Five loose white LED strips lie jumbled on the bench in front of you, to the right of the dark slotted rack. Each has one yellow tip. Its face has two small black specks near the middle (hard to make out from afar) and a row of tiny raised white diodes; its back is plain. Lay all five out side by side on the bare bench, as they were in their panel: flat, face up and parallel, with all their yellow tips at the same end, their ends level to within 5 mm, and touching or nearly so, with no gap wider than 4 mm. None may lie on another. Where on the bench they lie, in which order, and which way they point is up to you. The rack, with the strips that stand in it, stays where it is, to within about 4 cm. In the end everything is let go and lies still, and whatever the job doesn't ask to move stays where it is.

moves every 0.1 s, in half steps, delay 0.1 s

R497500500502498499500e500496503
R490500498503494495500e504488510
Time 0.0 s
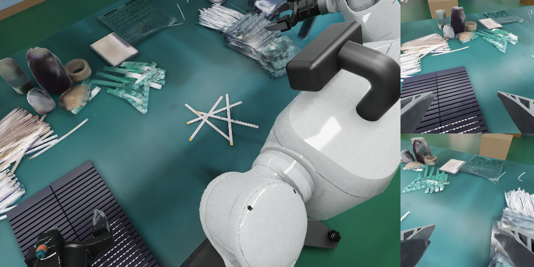C559 R558636444425558532538498592079e646629365 L435638278467559574591499541079e527632211

R482502497508490488500e507474523
R471504494513482481500e509460535
R461508489514476474500e507448547
R452512481516470470500e505436557
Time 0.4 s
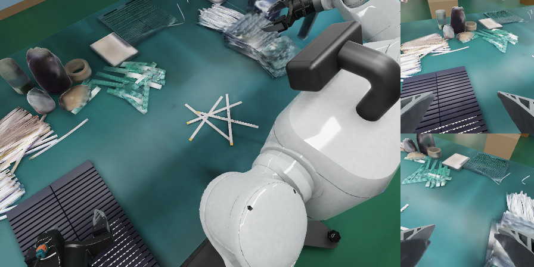C559 R553637444429564529527487595079e646622371 L435638278467559574591499541079e527632211

R443516475519466467500e497428564
R437526468521460463500e489420569
R433534457522454462500e477414574
R432544448521450460500e465410576
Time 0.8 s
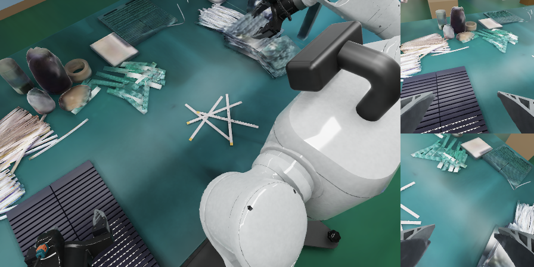C559 R540641438439577522495469595079e644607385 L435638278467559574591499541079e527632211

R435556438518448460500e450412576
R438564429518444460500e433414575
R446572420518440460500e420420570
R452578409514438461500e406428566
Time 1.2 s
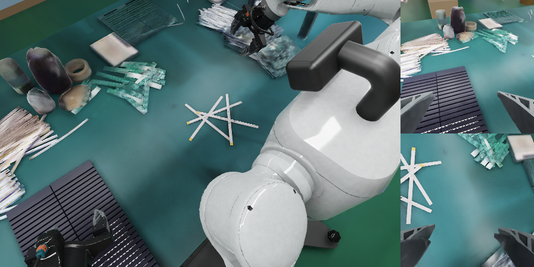C559 R528652425456589513451464580079e632591399 L435638278467559574591499541079e527632211

R465582406512438463500e399434557
R475582402511438464500e391444548
R488584399508440466500e386456539
R499580399505442469500e388466530
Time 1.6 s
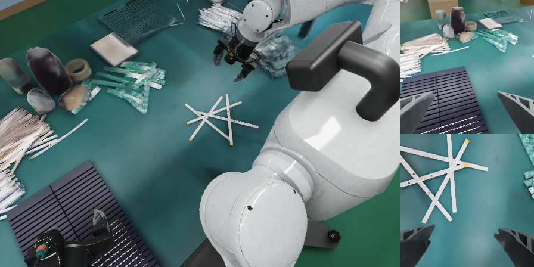C559 R522668406475597505416475548079e611579409 L435638278467559574591499541079e527632211

R510576406503446470500e390476520
R516568412503450473500e396484512
R521560421501456477500e407492507
R523550432498462480500e421496501
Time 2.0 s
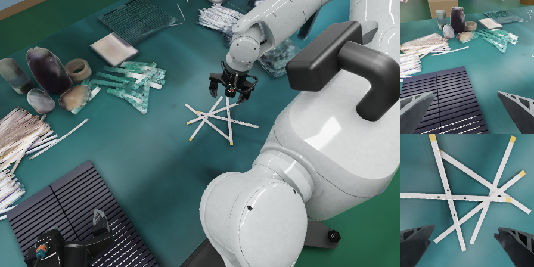C559 R524681389492600502401491515079e592575412 L435638278467559574591499541079e527632211

R522538446500468484500e436500497
R518528460499476490500e455500497
R514518474499486493500e472500498
R506508489499494496500e487502498
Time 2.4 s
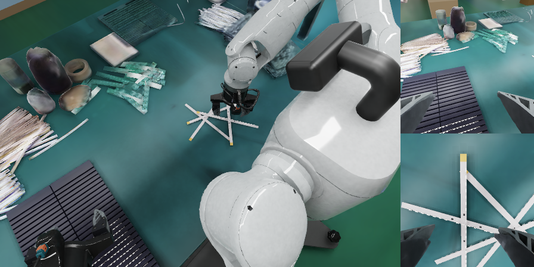C559 R527687380499600500400499498079e582575412 L435638278467559574591499541079e527632211

R502502496
hold
hold
hold
R500512500500500500460 L500500500500500500460
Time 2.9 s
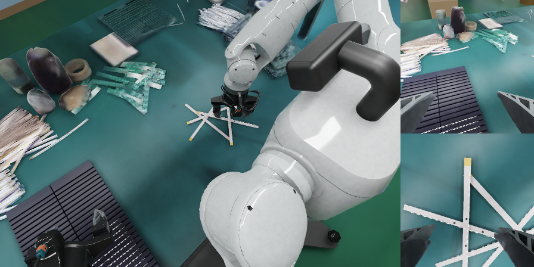C559 R527687380500600500400500497079e580576412 L435638278467559574591499541079e527632211

R500524500498500501460 L500500500500500500460
R502530499497500500460 L500500500500500500460
R503530497497500500471 L500500500500500500471
R502528496499500498483e476500497 L500500500500500500483e505484490
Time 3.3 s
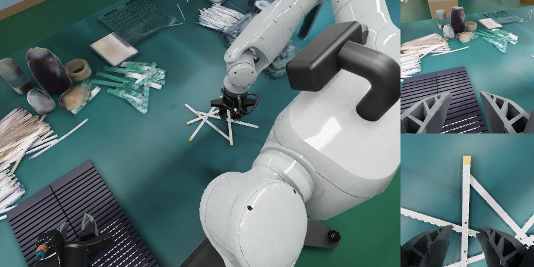C559 R527692380499600499400499497025e578577412 L435638278467559574591499541025e527631211

R505526496499502498494e473494494 L500500500500500500494e505482490
R503520500
R503510503
R501504502
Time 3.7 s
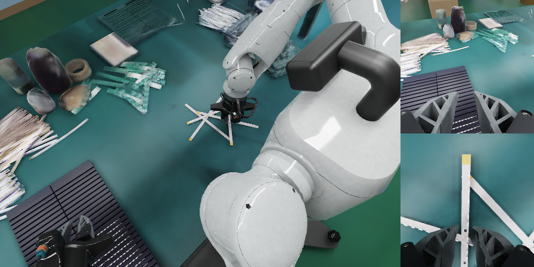C559 R527696379500600498400500498019e575578412 L435638278467559574591499541019e527630210

R501508502
R500516500
R502518499e479496494
R503512500e481488493
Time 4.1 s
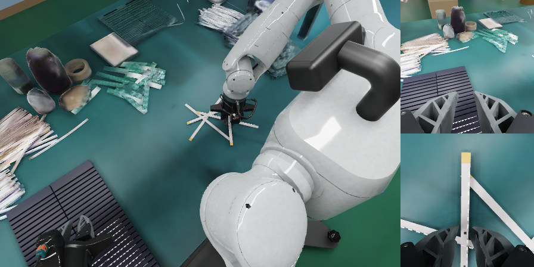C559 R527698379500600497400500498019e574578412 L435638278467559574591499541019e527630210

R503506503
R500506503
R500506503
R501504502e486488493 Le503488495
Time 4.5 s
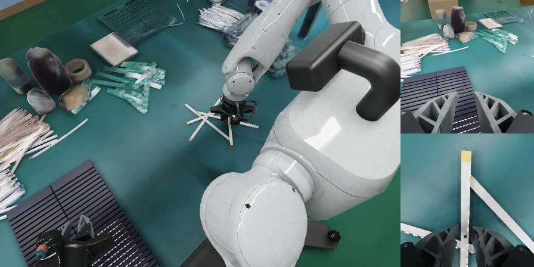C559 R527699379500600498400500498019e571577411 L435638278467559574591499541019e527629210

R500502500500500500481e486486493 Le503488495
R501500504500498500481
R500500503500500500492
R500500503500500500493
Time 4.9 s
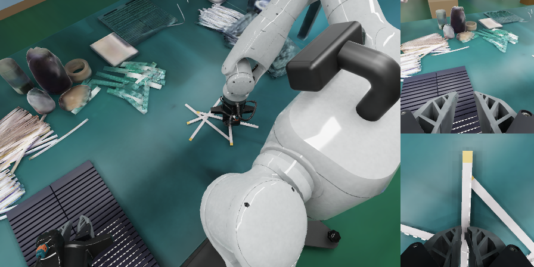C559 R527700379500600498400500497008e570576410 L435638278467559574591499541019e528628209

R500500500500500500493
R500496500
R500492500
R502490499
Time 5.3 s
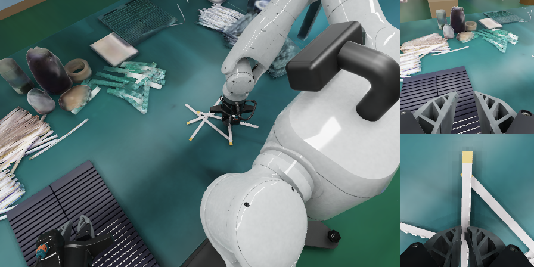C559 R527699379500600498400500497008e570576410 L435638278467559574591499541019e528628209

R502490499
R502490499e495482494
R502492499e493482492
R502494499
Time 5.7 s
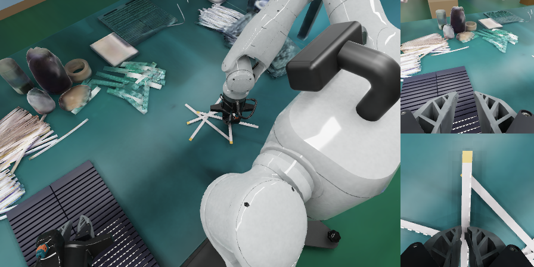C559 R527697379500600498400500498008e570574410 L435638278467559574591499541019e528628209

R502494499
R502494496
R503494497
R503494497
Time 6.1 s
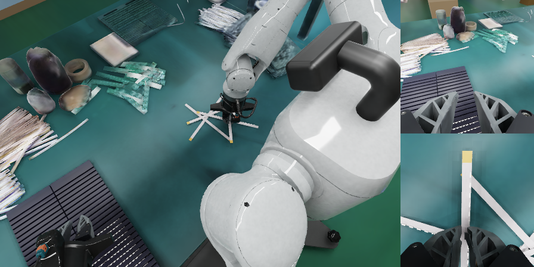C559 R527696379500600498400500497008e570572409 L435638278467559574591499541019e528628209

R502492499
R503492497 Le503490495
R502492496 Le503488495
R502494496e496488495
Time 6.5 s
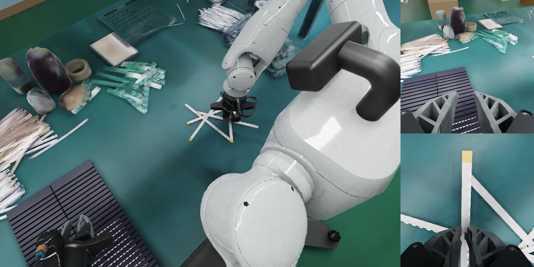C559 R527695379500600498400500498008e570571409 L435638278467559574591499541019e528627209

R500494497e496488495
hold
hold
R503500497
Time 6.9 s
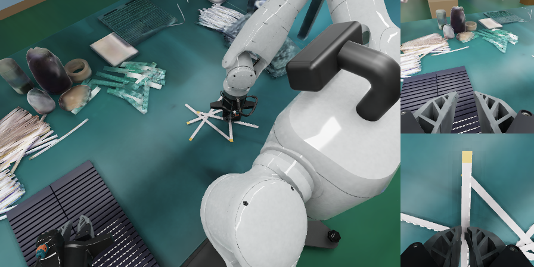C559 R527694379500600498400500498008e570570409 L435638278467559574591499541019e528627209

R503500497
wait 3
R493502501500498500493e493500498
R472504501500488500493e471500491
R440506502503476500493e442500479
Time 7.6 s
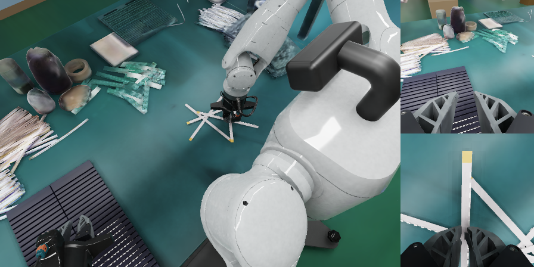C559 R526695379500600497400500494008e566570407 L435638278467559574591499541019e528627208

R411508496506466500493e417500466
R392510480505456503493e400504453
R379508460504450502493e393508439
R376508438504448502493e394514428
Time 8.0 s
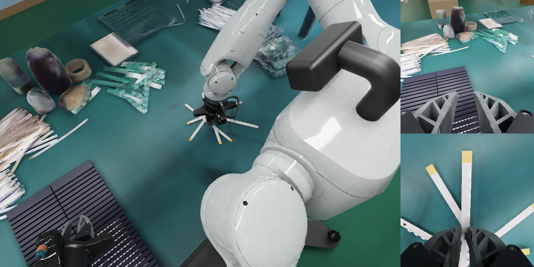C559 R506696375501600500406501465008e550570398 L435638278467559574591499541019e528627208

R379506417503448503493e402520421
R397504407500452500493e416522420
R415502407500458500493e431520425
R437502422498466501493e451518439
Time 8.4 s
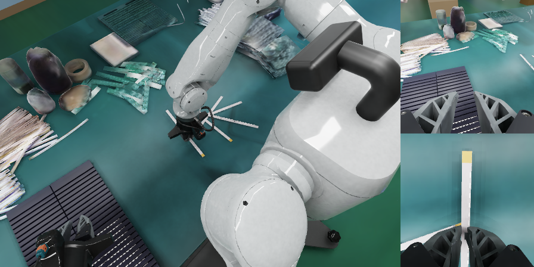C559 R485697358500600501424501435008e533573385 L435638278467559574591499541019e528627208

R462502448498480501493e471512461
R481500482501494502493e488506484
R493500495
hold
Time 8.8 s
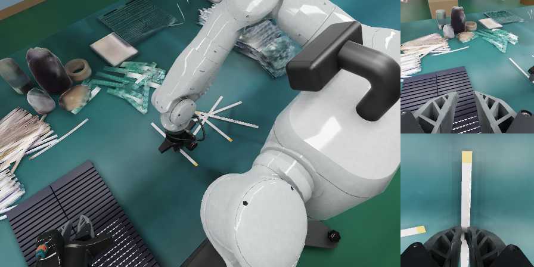C559 R481697351500600500430500429008e528575378 L435638278467559574591499541019e528627208

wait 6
R500506500
R500512500
R500514500
R501512502
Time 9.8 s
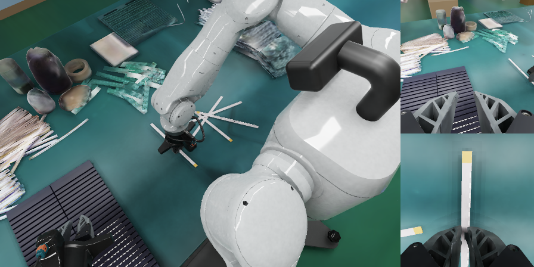C559 R481699351500600500430500429008e528576378 L435638278467559574591499541019e528627208

R501510502
R501506502500500500514e495496488
R500504500500500500511e495494488
R500500503500498500508
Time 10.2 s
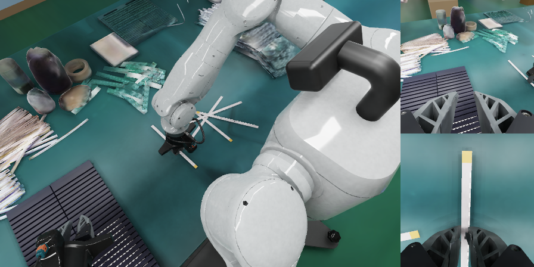C559 R481700351500600500430500429018e527577377 L435638278467559574591499541019e528627208

hold
hold
hold
R500488503
R501476502
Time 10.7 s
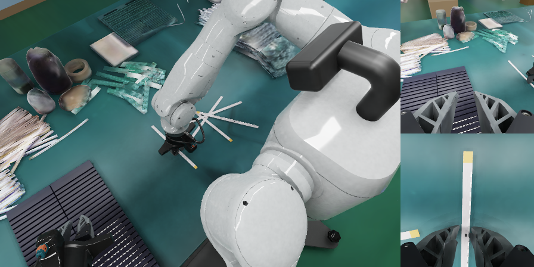C559 R481700351500600500430500428018e527575377 L435638278467559574591499541019e528627208

R500468500
R500472497
R502484499
R503496497
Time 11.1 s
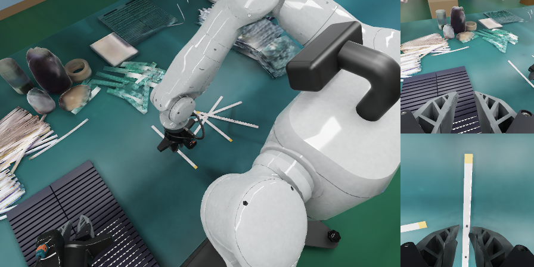C559 R481695351499600500430500428018e528573377 L435638278467559574591499541019e528627208

hold
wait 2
R504500507503500500500e501498502
R512504529507494502500e507492508
R523506562511488504500e516484518
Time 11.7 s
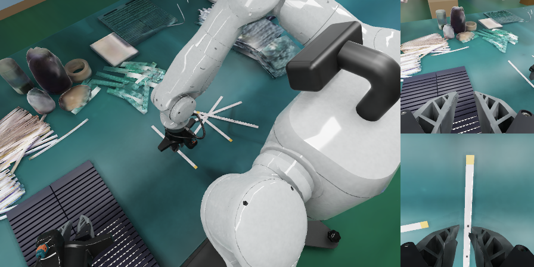C559 R481695353499600502432501427018e530571378 L435638278467559574591499541019e528627208

R538508589514484504500e525476526
R556506603514480504500e533470532
R574504603513478502500e542466535
R590502596510476499500e547464536
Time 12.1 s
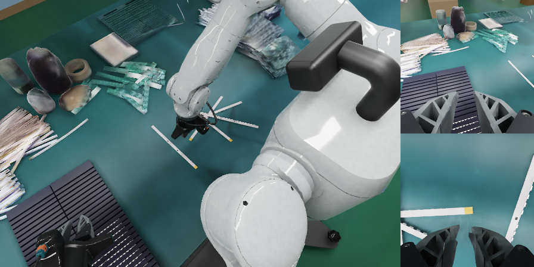C559 R491696372494599511444506418018e535566384 L435638278467559574591499541019e528627208

R602500583505474496500e552464534
R612498564500474494500e553464533
R616498541496476493500e556466531
R614496517492478494500e554470528
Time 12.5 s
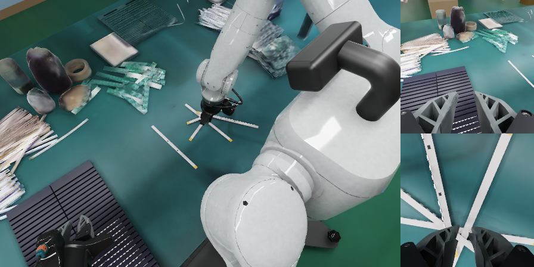C559 R512696385494599511462508408018e545560390 L435638278467559574591499541019e528627208

R605494501488482495500e550474523
R589494489488486495500e543478518
R566494487490490495500e532486512
R540496488493494498500e519492507
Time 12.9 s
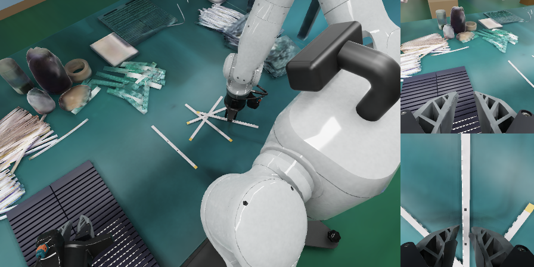C559 R529695383497600502473501404018e553556394 L435638278467559574591499541019e528627208

R517498495e508496503
R506500500
hold
hold
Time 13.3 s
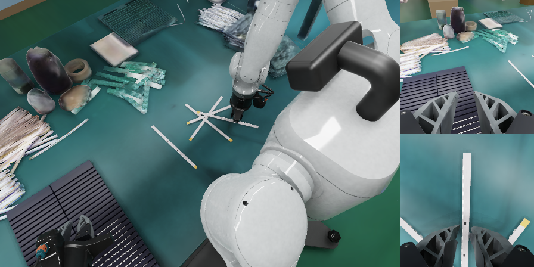C559 R532695383497600501474500403018e555556395 L435638278467559574591499541019e528627208

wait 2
R500510500
R500520500
R498526501
R500520503
R500514503
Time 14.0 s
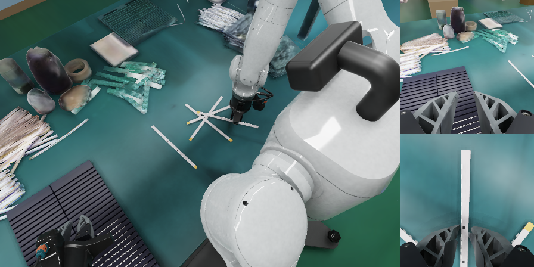C559 R532699382497600500474499403018e553558396 L435638278467559574591499541019e528627208

R500510503
R500508503
R500504503
R500502503502500499482
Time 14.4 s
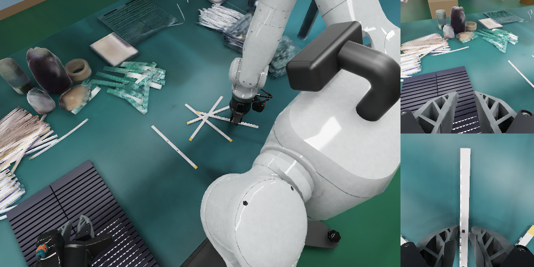C559 R532700382497600500474499403018e553560396 L435638278467559574591499541019e528627208

R500502503502500499482
R500502503502500499493
R498502501502500499493
R498500501500500500493
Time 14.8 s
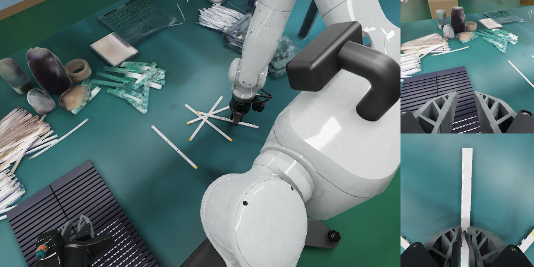C559 R532700383497600501474500403008e553559396 L435638278467559574591499541019e528627208

R498488501
R498476501
R500470500
R500470500
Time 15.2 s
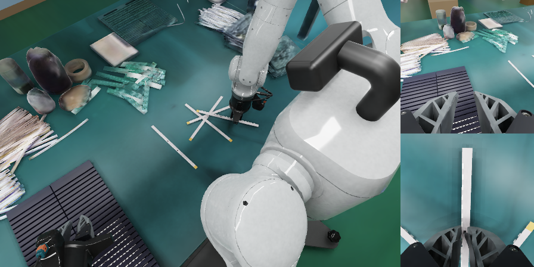C559 R532697383497600501474500403008e554557395 L435638278467559574591499541019e528627208

R499468498
R499470498
R499482498
R500494497
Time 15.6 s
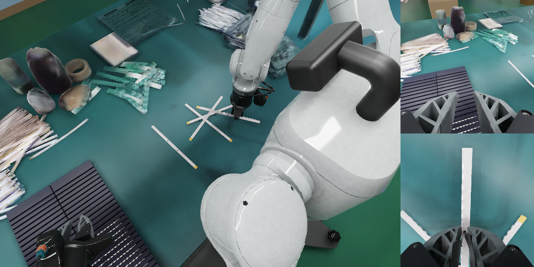C559 R531692383497600501474500403008e557553394 L435638278467559574591499541019e528627208

hold
hold
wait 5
R496500501e499500498
R486500502500494503493e496500498
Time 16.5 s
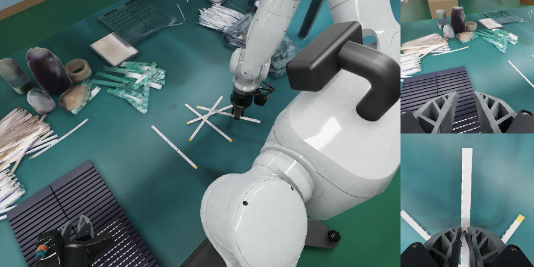C559 R532692383497600500474500403008e557552393 L435638278467559574591499541019e528627208

R471500507504488507493e492502497
R455502510504482510493e488504495
R443502511503476513493e483506493
R431500510505472517493e479506492
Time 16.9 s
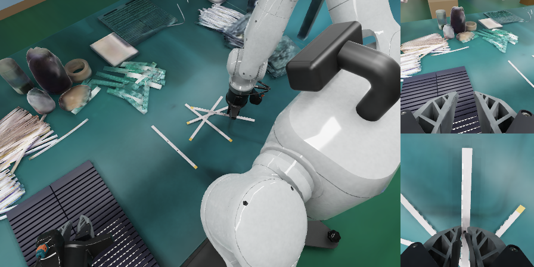C559 R523692384490599501486500401008e555553393 L435638278467559574591499541019e528627208

R423498504506466519493e478508490
R418498498506462519493e475510490
R411496490504458520493e472510487
R410494483503452521493e471512485
